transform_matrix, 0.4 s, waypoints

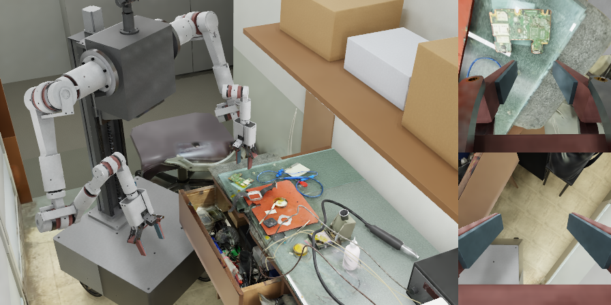R 402 -402 79, 31 2 -95, 1 -100 -2, 78. L 368 179 46, 0 0 -100, -99 11 0, 48. Camera 1298 -1298 1292, -46 68 -56, 83 56 0
right matrix: 0.951 0.015 0.310 0.402 0.009 -1.000 0.020 -0.402 0.310 -0.016 -0.951 0.079; gripper: 0.078
left matrix: -0.110 -0.994 -0.003 0.368 -0.994 0.110 0.002 0.179 -0.002 0.003 -1.000 0.046; gripper: 0.048

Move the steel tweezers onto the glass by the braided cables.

right matrix: 0.951 0.016 0.310 0.402 0.010 -1.000 0.020 -0.402 0.310 -0.016 -0.951 0.079
left matrix: -0.107 -0.994 0.001 0.408 -0.994 0.107 0.003 0.236 -0.004 -0.001 -1.000 0.094; gripper: 0.049
